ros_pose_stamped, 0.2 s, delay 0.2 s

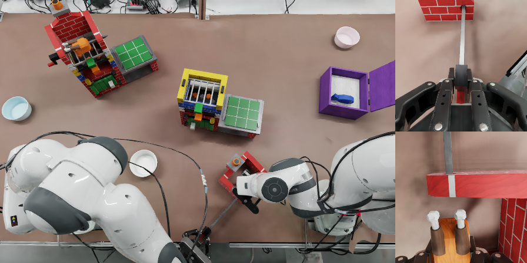R 58 -204 44, 18 -4 -98, 68 72 10, 45. L -143 -5 42, 58 -51 -63, -68 -73 -4, 19. Camera -68 31 1063, 32 0 -95, 1 -100 0
right_pose: {position: {x: 0.0577, y: -0.2036, z: 0.0439}, orientation: {x: 0.371, y: 0.924, z: 0.015, w: 0.094}}
right_gripper: {position: 0.0451}
left_pose: {position: {x: -0.1426, y: -0.0048, z: 0.0418}, orientation: {x: 0.838, y: -0.338, z: 0.404, w: 0.140}}
left_gripper: {position: 0.0189}

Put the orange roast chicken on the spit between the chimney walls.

right_pose: {position: {x: 0.0528, y: -0.1981, z: 0.0327}, orientation: {x: 0.378, y: 0.922, z: 0.003, w: 0.088}}
right_gripper: {position: 0.0048}
left_pose: {position: {x: -0.1386, y: -0.0101, z: 0.0411}, orientation: {x: 0.837, y: -0.337, z: 0.407, w: 0.140}}
left_gripper: {position: 0.0001}
